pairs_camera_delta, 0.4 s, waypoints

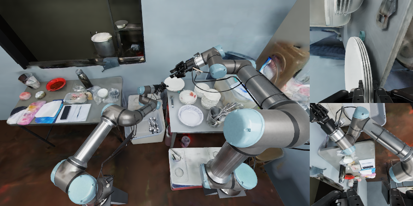R 114 -196 886, -81 30 51, -10 78 -62, 45. L 123 -163 1340, 83 -16 54, -27 72 64, 17. Camera 971, -1 -62 -78

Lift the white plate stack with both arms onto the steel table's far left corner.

R: position x=+0 y=+0 z=+0 | L: position x=+0 y=+1 z=+1 grip=-14
